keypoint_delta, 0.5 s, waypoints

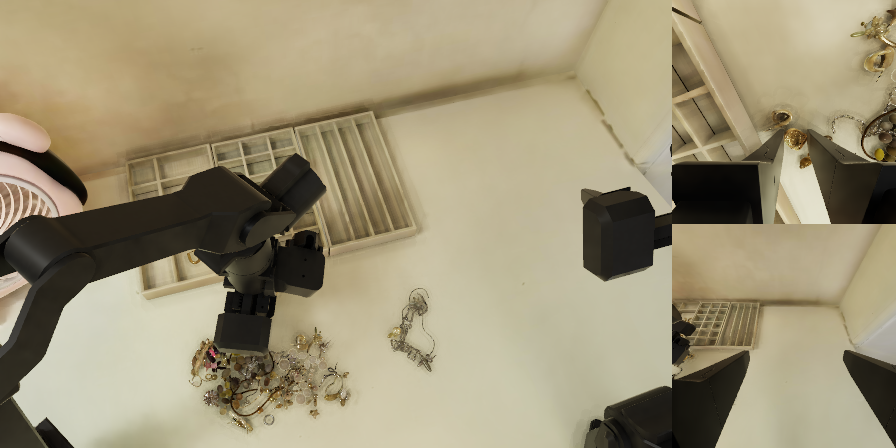R 264 432 272, -21 64 74, 96 0 27, 86. L -101 708 282, -1 100 6, -9 5 -99, 18. Camera 721, 0 88 48, 100 0 0

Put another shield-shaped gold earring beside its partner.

R500500500500500500500500500 L487456509502499505499499497
